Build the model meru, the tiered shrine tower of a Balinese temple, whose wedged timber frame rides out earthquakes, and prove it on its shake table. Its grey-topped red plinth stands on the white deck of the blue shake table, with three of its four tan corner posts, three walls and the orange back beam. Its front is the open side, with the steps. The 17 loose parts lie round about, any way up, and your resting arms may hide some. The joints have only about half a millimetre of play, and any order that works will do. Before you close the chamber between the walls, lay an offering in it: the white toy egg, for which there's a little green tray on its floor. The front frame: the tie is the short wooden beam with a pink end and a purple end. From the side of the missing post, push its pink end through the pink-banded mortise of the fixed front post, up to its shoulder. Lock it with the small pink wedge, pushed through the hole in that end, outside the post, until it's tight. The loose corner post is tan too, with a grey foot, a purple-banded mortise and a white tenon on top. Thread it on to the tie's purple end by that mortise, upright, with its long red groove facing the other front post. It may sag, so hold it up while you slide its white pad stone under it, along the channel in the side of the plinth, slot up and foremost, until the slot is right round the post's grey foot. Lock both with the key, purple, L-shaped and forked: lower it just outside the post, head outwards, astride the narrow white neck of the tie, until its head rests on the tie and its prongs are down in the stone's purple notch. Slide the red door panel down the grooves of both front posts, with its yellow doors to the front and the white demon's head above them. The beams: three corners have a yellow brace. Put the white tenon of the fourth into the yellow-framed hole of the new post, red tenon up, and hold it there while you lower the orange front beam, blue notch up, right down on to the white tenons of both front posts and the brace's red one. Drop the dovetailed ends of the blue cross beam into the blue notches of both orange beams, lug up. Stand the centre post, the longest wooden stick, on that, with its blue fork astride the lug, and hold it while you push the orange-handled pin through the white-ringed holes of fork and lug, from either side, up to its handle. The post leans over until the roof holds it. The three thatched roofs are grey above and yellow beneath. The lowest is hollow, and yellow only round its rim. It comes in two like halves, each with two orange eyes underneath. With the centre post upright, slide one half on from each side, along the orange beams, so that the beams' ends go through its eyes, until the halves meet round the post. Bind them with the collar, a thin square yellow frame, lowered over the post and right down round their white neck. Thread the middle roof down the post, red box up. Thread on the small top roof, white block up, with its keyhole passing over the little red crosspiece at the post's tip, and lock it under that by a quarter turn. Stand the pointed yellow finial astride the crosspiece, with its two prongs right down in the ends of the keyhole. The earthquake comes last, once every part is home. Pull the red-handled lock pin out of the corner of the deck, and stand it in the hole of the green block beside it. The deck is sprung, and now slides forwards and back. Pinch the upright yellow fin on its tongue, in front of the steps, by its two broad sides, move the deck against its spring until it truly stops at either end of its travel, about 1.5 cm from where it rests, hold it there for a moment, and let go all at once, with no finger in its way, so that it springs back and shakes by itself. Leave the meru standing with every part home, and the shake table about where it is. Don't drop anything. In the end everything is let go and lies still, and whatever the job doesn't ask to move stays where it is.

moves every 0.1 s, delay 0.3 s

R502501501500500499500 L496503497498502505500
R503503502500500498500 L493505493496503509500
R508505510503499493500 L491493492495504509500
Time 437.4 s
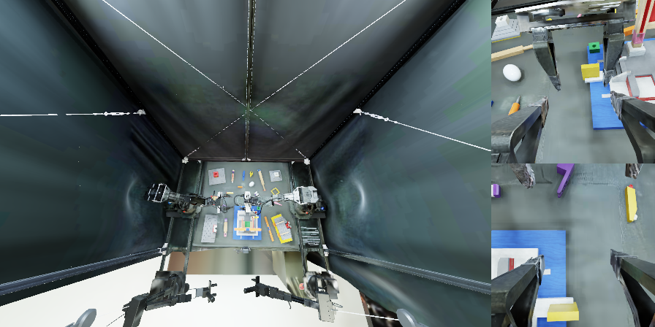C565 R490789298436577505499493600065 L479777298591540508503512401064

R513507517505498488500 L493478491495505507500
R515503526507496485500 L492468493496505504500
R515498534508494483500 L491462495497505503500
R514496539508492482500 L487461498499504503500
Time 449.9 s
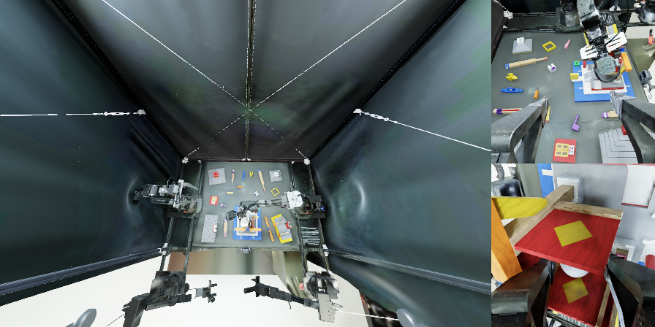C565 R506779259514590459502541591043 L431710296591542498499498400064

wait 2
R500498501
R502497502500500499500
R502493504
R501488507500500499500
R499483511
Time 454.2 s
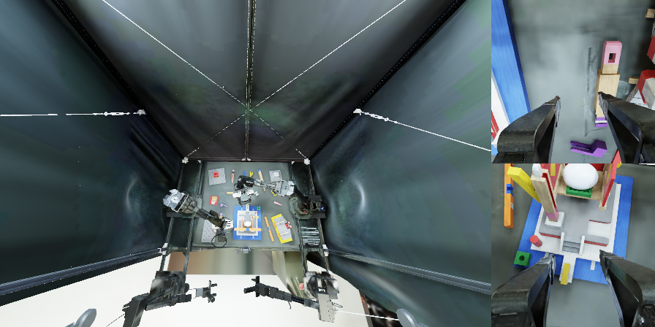C565 R503770289516569430402501479043 L461799261498600502400498497039

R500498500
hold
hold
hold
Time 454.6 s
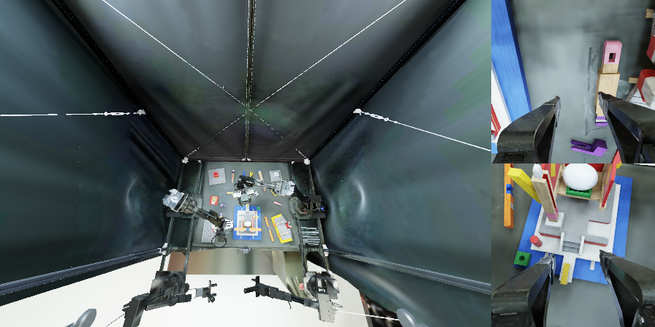C565 R503770289516569430402501479043 L461799261498600502400498497039

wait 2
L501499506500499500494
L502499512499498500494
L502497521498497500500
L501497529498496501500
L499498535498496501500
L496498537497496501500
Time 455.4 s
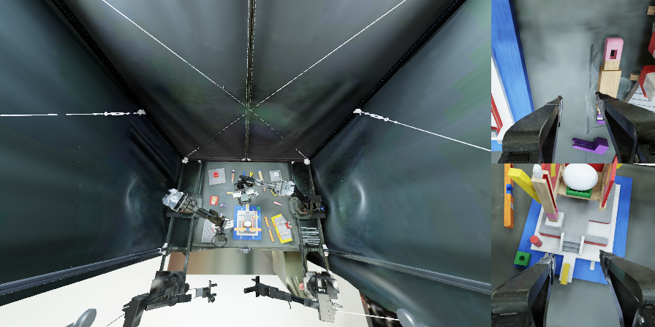C565 R503770289516569430402501479043 L463797264499600500400499497034

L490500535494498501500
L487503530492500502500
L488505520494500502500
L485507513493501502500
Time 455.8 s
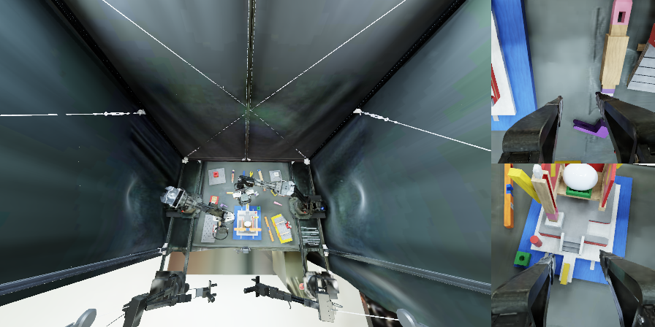C565 R503770289516569430402501479043 L463795275500600495400499495034

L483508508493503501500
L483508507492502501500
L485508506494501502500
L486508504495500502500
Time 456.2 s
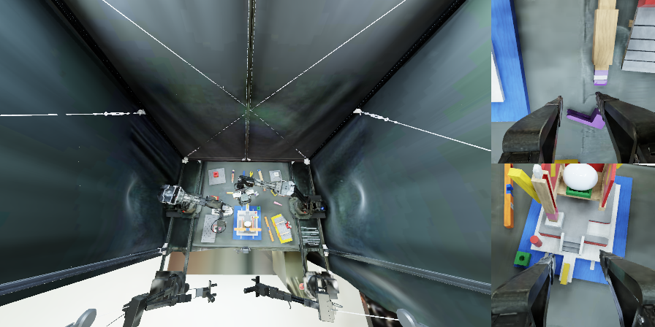C565 R503770289516569430402501479043 L459796280500599486400499499034

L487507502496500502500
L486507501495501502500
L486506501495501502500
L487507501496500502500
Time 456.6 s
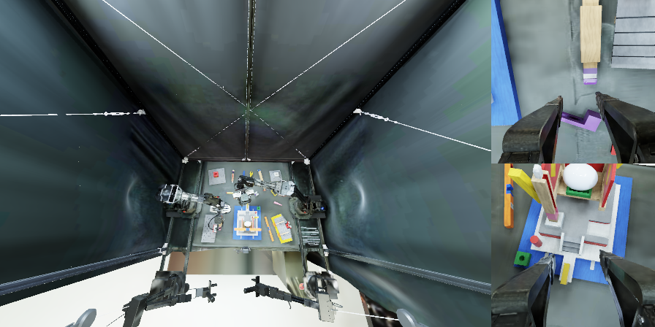C565 R503770289516569430402501479043 L456796281500598480400500501034

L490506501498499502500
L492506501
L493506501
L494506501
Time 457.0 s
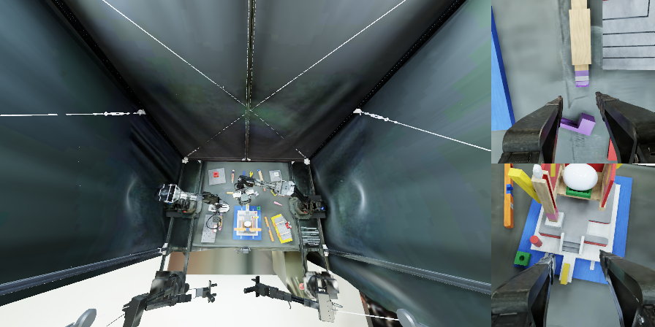C565 R503770289515569430402501479043 L453797281500597475400501503034

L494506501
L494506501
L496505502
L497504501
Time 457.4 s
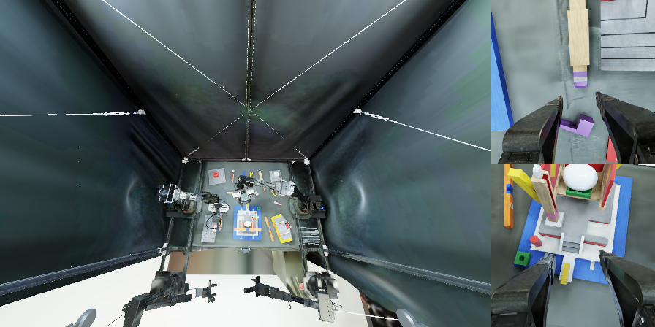C565 R503770289515569430402501479043 L453797281500597475400500503034

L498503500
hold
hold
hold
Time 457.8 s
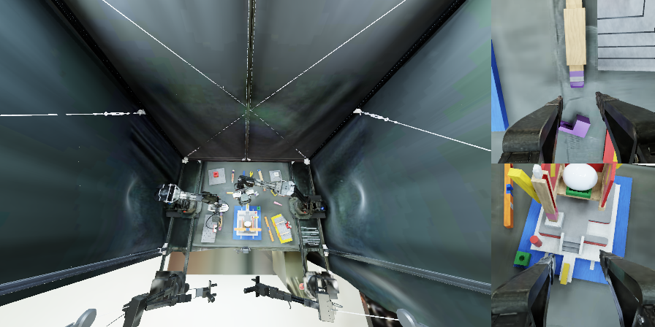C565 R503770289515569430402501479043 L452798282499597475400499502034

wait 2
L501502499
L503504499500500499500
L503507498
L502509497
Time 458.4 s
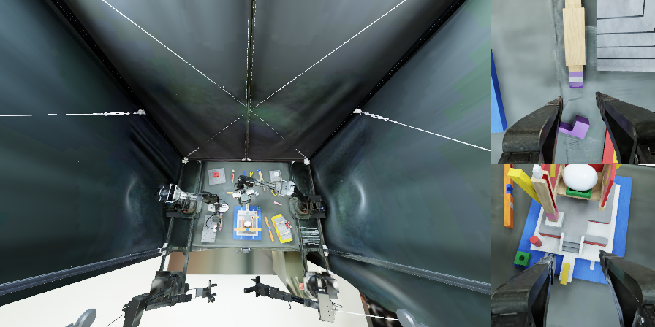C565 R503770289515569430402501479043 L452798282498597475400499502034

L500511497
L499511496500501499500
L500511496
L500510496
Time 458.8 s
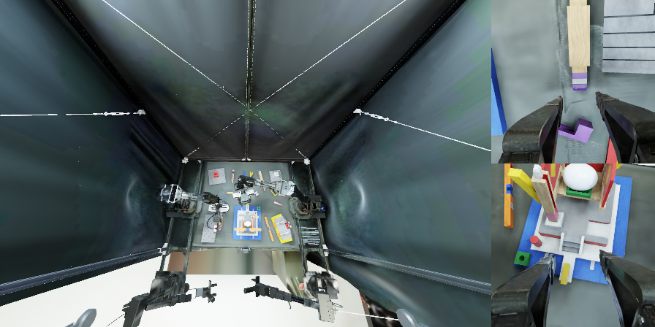C565 R503769289515569430402501479043 L453801281499597475400499501034

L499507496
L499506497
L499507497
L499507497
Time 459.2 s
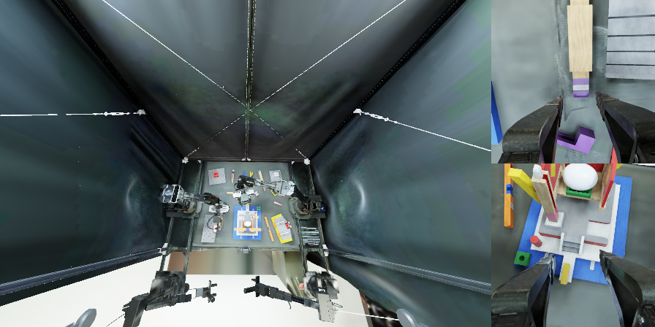C565 R503769289515569430402501479043 L453805281500597475400500500034

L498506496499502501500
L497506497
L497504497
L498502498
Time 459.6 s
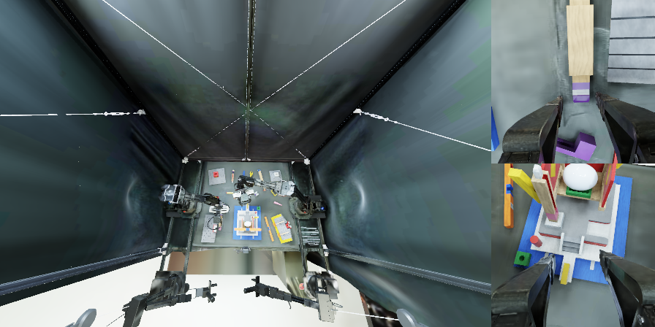C565 R503769289515569430402501479043 L453807280500597474400500501034

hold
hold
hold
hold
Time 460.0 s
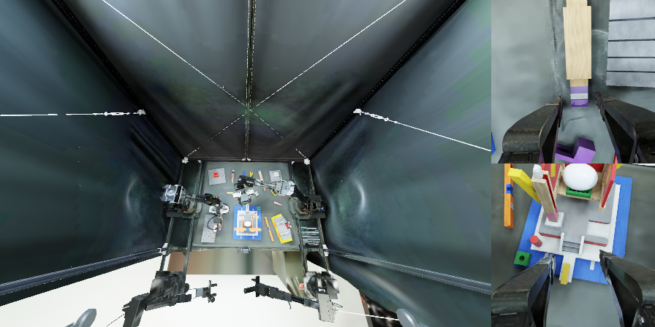C565 R503769289515569430402501479043 L452808280499597474400499502034

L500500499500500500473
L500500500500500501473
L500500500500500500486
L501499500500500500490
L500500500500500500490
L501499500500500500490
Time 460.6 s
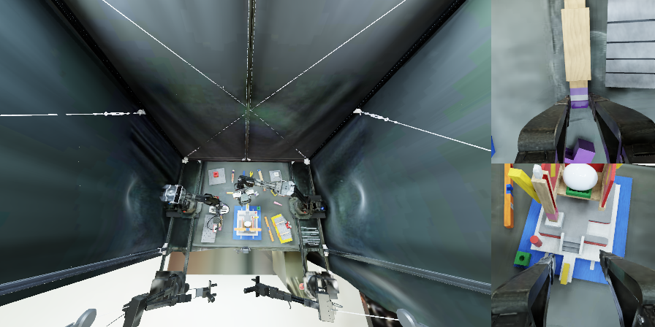C565 R503769289515569430402501479043 L452808279499597474400499502017

L501500500
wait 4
R496500500504507498509 L497492500500500502490
R492499500508514497509 L494485500500499504490
R494493501513521495505 L505474504500495499490
R498489502515525494500 L517466508500491493490
R501485502516527495500 L530461516499482488490
R502483503516528496500 L538459524498475485490
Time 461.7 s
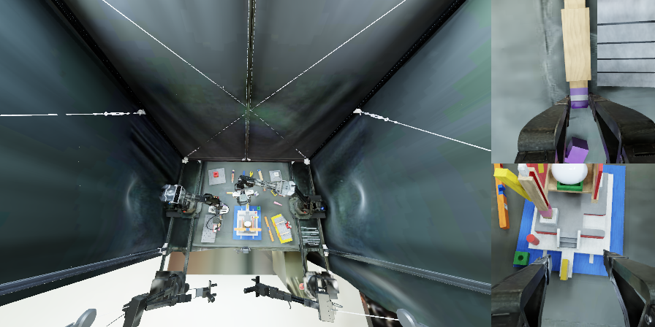C565 R500770290508575434400507496051 L450805279495596474400495501017

R504482504515530498500 L542454531496470483490
R505481506514531499500 L543449534495468481490
R505479507513531502500 L539444537494467480490
R506479509511532503500 L537440539494468479490
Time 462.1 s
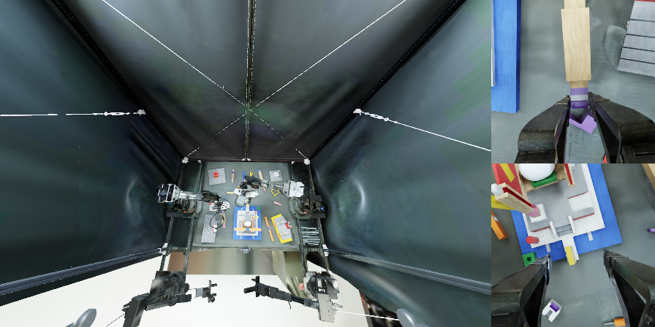C565 R501764293492587451407511535051 L461793286515595474403509476017

R507477509509532506500 L531438541494468479490
R508477510508531508500 L527436541494469479490
R508475509506531510500 L520433542493471479490
R508474510504531512500 L516432543493472479490
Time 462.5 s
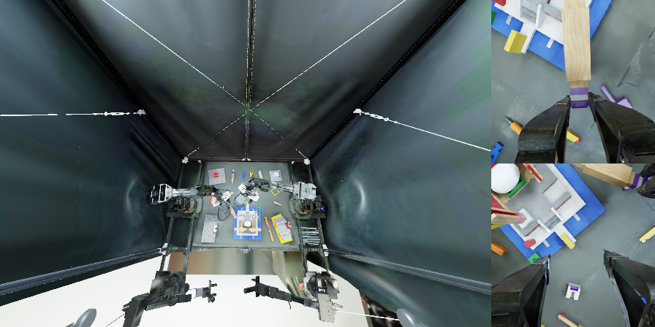C565 R502756297473592471430502571051 L472775298544587479423525441017

R509473509502530514500 L513430541492473478490
R510471509501529516500 L512430537492474476490
R512470508499527518500 L519442522490479477490
R514471507497525519500 L527453509489483479490
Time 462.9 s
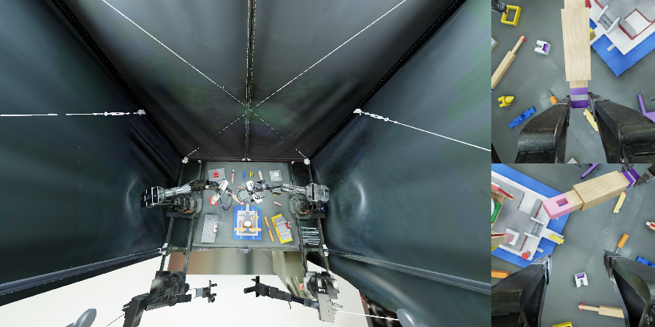C565 R506745302452588491465491593051 L478755312567574492454532417017

R517476507497521517500 L534477495486488485490
R519481506498516514500 L538496485484492490490
R512492503500508507500 L534507482486495494490
R503500500501503502500 L529508485488495495490
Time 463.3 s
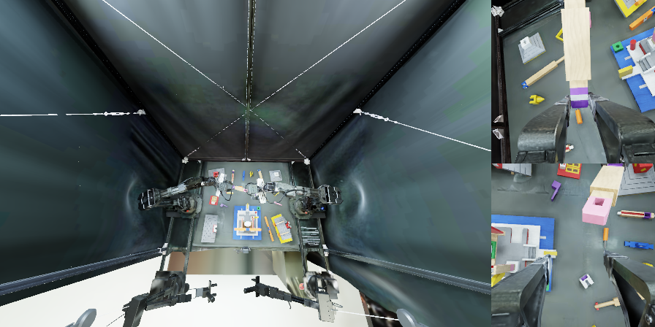C565 R512732306434574507502492600051 L485740317583556500481527406017

R497508499 L524506489490495497490
R496508498 L520506491491495497490
R496508498 L515504493493496498490
R496508498 L512503495494496498490
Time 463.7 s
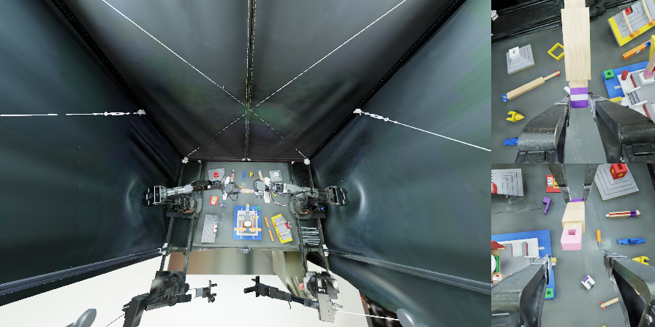C565 R516728307429570512511493599051 L496746311585553496487512402017

R496507498 L508499498497497498490
R497506499 L505495501499498498490
R498504500 L503493501
R499503500 L503493502
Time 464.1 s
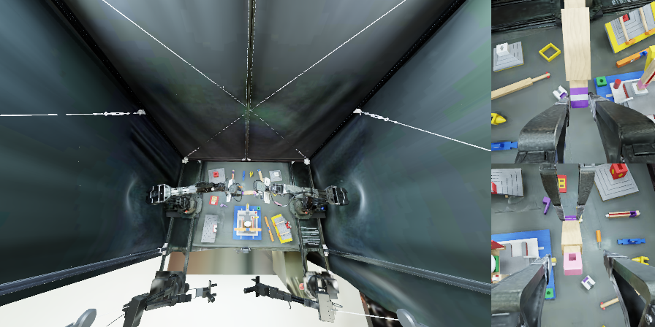C565 R515729306429570512510493599051 L499749308585553495490505401017

R499502500 L503493502
L502493502
L502493502
L501494501
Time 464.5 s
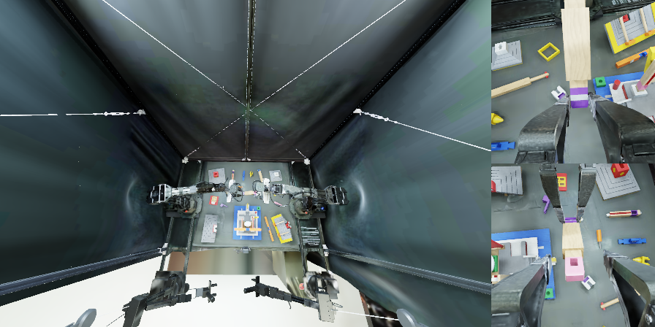C565 R515730306430570512510492599051 L500749308585553495491505401017

L501495501
L500498501
hold
hold
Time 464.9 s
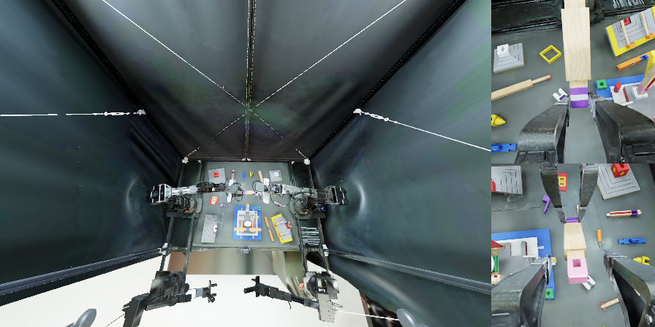C565 R515730306430570512510493599051 L500748308585552495492505400017

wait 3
R497501501500499501500
R493501501500499503500
R490504503500500503500
R489508504
R489511504500500501500
R491510503
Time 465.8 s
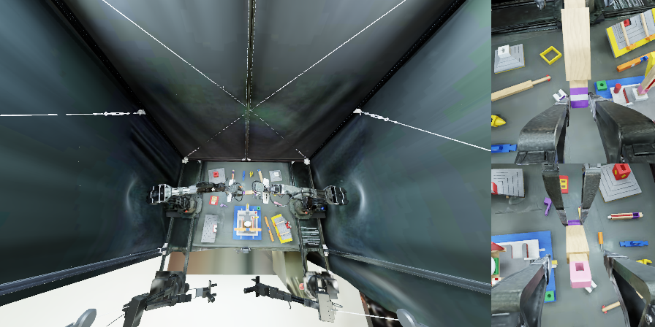C565 R513731306428569512509493599051 L500748308586551495492505400017

R493508504
R494507504
R495506504
R496506505499500500500
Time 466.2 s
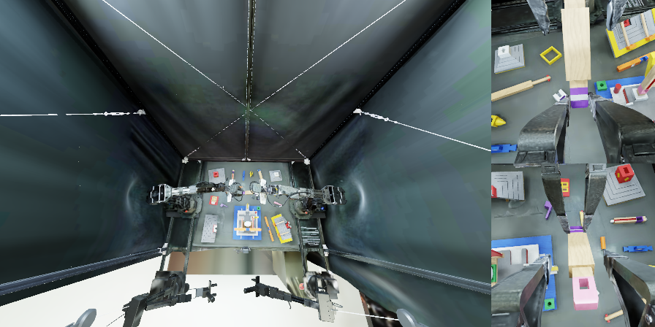C565 R509735306428568511509493599051 L500748308586551495492505400017

R497504504
R498505505
R498505505
R499503504
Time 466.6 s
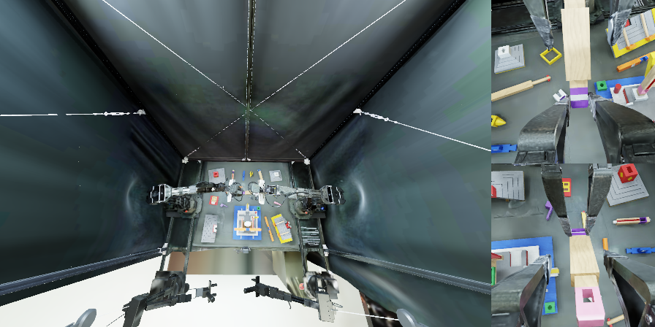C565 R508737306428569510509494599051 L500748308586551495492505400017

R500500504
R500499504
R501499504
R501499504
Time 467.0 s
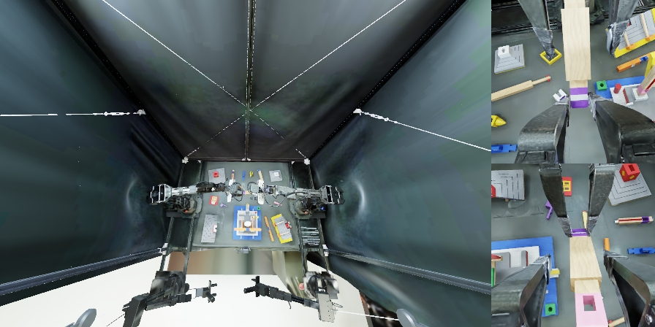C565 R507739306428569510508495600051 L500748308586551495492505400017

R501498504
R501498504501500500460
R500498502500500500460
R500498501500500500472
R500498500500500500487
R500498500500500500487
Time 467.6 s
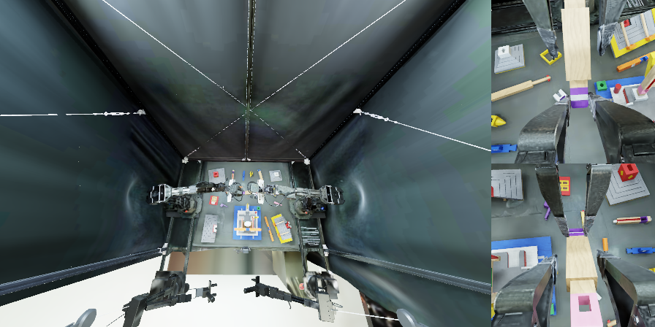C565 R507739307428569510509494599024 L500748308586551495491505400017

R500498500500500500487
R500498500
hold
hold
hold
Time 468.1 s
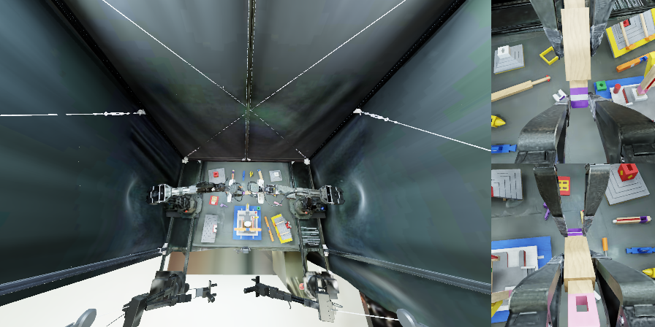C565 R507739307428569510509494599023 L500748308586551495491505400017

hold
L500501500500500500514
L500501500500500500512
L500501500500500500508
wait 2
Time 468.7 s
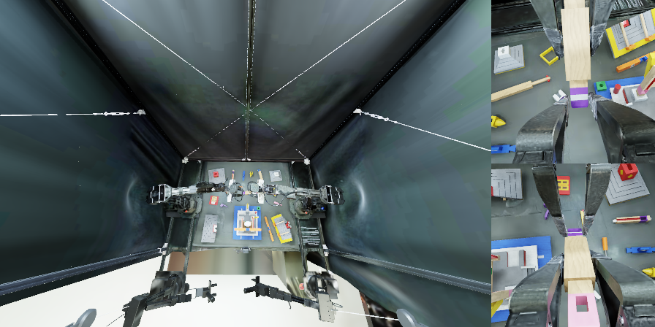C565 R507739307428569510509494599023 L500748308586551495491505400028

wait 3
L499501500
L498502500
L493500500499501501500
L489498500
R501500502496503500490 L485493502
R503500503492506500490 L483490503500499500500
R505499503482512501490 L486482504499495495510
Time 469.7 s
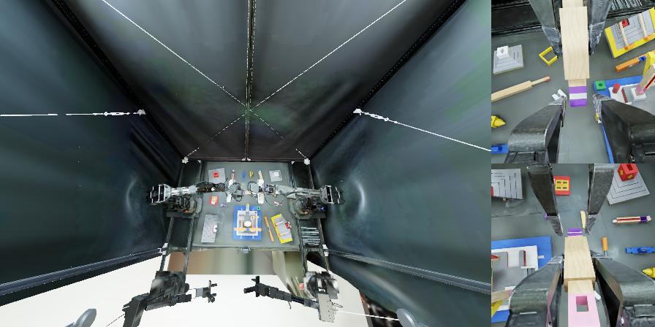C565 R507739307428569510509494599023 L499747308586551494491504401028

R507497502475516502490 L491477503499492490510
R507493500471517503490 L497477499496488483506
R508491497469518504490 L500480494493486479500
R507488496467518504490 L501482490490485479500
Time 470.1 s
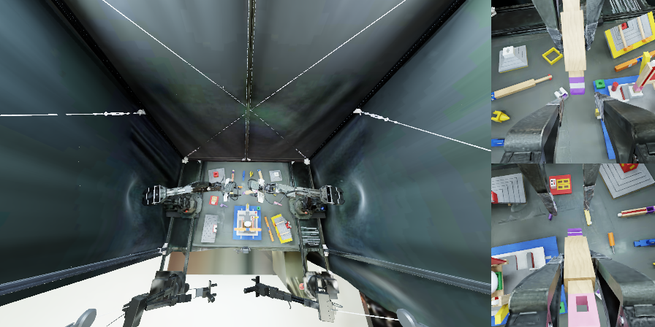C565 R508739308429570506521512597023 L494741310589546499496505400037

R507488496467517504490 L500482489489486480500
R507487496467517503490 L501479488491489482500
R506486495466516503490 L502475487493492484500
R506485495466515503490 L502480488495496488500
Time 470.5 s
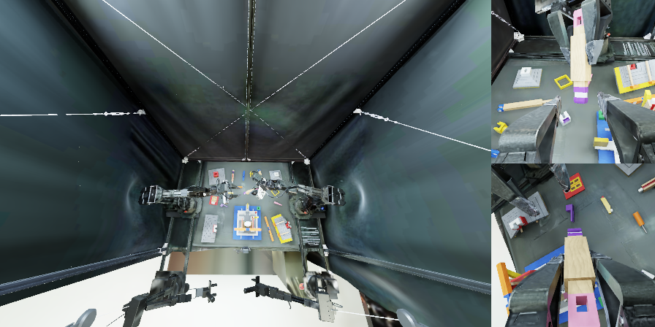C565 R509735308426567496540548578023 L495733307597523512514494401037

R505483496466515504490 L502486490496498491500
R505481496466515504490 L501493494498500496500
R505480495465513504490 L501498496
R505481496469510504490 L501501497
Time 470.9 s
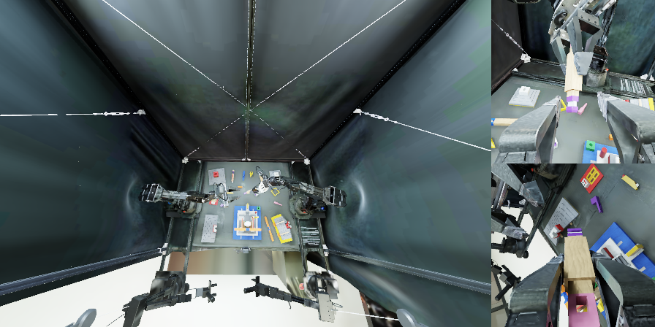C565 R510729307421560486550576542023 L495725303598507518519483403037

R504482495473508503490 L501501496
R503491495483504502490 L501501497
R503498496493501500490 L501501497
R503503497 L501501497
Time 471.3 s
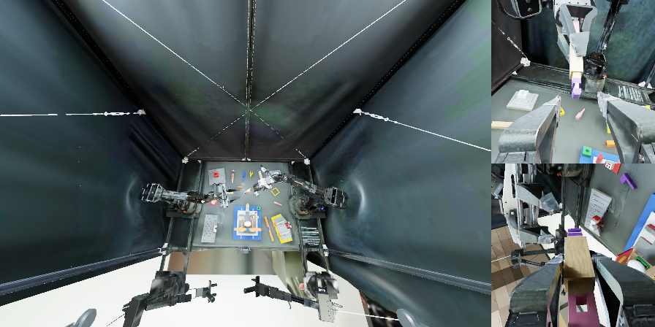C565 R511720306415548478549587502024 L495724303598506519520482404037

R503504497 L501501498
R503504497 L501501498
R503504497
R502504497
